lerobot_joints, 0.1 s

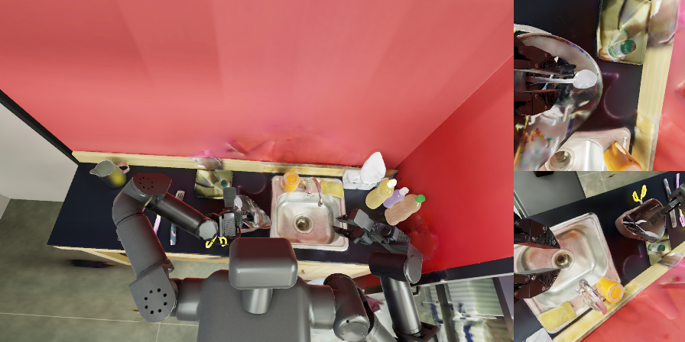R joints 35 -41 -42 -150 1 48 80, 299 -311 278, 37 44 -82, 88 -46 15, 30. L joints -103 35 -145 -137 135 -36 56, 365 96 135, 44 -8 -89, 5 -99 11, 24. Camera -5 8 1313, 45 1 -89, 6 -100 2
{"right_j1.pos": 35.2, "right_j2.pos": -41.3, "right_j3.pos": -42.2, "right_j4.pos": -150.3, "right_j5.pos": 1.5, "right_j6.pos": 47.6, "right_j7.pos": 79.8, "right_grip.pos": 29, "left_j1.pos": -103.4, "left_j2.pos": 35.3, "left_j3.pos": -144.6, "left_j4.pos": -136.9, "left_j5.pos": 134.6, "left_j6.pos": -36.4, "left_j7.pos": 56.0, "left_grip.pos": 23}

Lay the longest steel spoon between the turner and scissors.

{"right_j1.pos": 35.2, "right_j2.pos": -41.3, "right_j3.pos": -42.2, "right_j4.pos": -150.3, "right_j5.pos": 1.5, "right_j6.pos": 47.6, "right_j7.pos": 79.8, "right_grip.pos": 29, "left_j1.pos": -102.6, "left_j2.pos": 35.5, "left_j3.pos": -145.9, "left_j4.pos": -136.7, "left_j5.pos": 132.6, "left_j6.pos": -37.1, "left_j7.pos": 55.3, "left_grip.pos": 25}
